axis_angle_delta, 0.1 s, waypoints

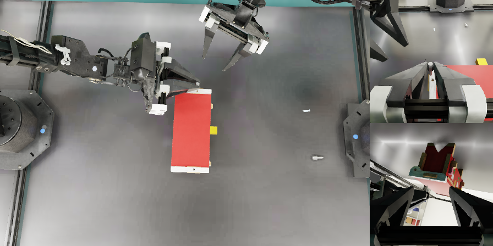R 154 -39 134, -56 43 -71, -37 -89 -26, 49. L 89 13 136, -1 -96 -27, -100 1 0, 7. Camera -173 14 812, 25 2 -97, 3 -100 -1

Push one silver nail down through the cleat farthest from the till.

right position: 0.1 0.1 -0.2; rotation: 0.30 -0.83 -0.47 0.4; gripper: 5.0
left position: -0.2 0.0 0.1; rotation: -0.84 -0.19 -0.50 1.1; gripper: 0.0
